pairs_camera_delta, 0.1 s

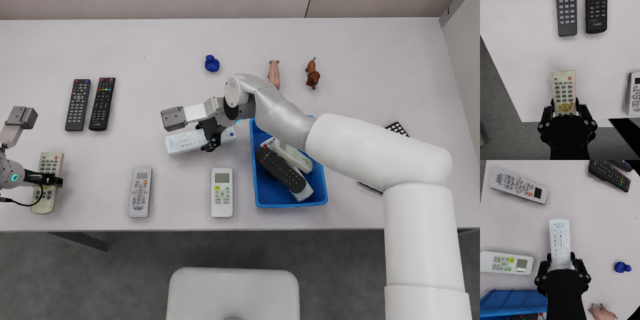R -96 -59 867, -44 28 85, -26 -95 18, 50. L -462 56 812, -4 19 98, 100 0 4, 48. Camera 849, 3 -36 -93

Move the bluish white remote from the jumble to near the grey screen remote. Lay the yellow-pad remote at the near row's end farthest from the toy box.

R: position x=+1 y=+11 z=+24 rotation rx=+0.5 ry=+0.0 rz=+0.0 grip=-42 | L: position x=+0 y=+12 z=+23 rotation rx=-0.4 ry=+0.0 rz=+0.0 grip=-44
